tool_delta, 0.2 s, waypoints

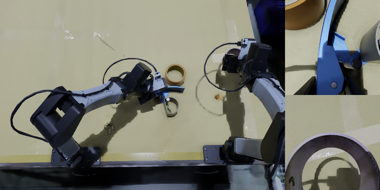R 377 790 433, 5 71 70, 100 0 -7, 81. L 37 854 307, 56 81 18, 32 -1 -95, 31. Camera 892, -1 94 33, 100 2 0

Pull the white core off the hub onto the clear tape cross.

R513527532492498507460 L500500500500500500499
